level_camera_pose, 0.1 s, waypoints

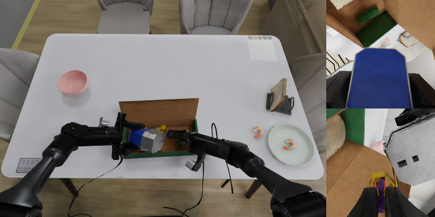R 38 720 304, -87 28 40, -36 -92 -15, 4. L -76 709 293, 83 51 22, 18 -62 77, 53. Camera 896, 1 87 49, 100 -1 0
R510680326413528540464408485004 L481677323583551522518438577053

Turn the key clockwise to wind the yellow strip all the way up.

R509682324412527539493411545000 L480678324583551523517438577043
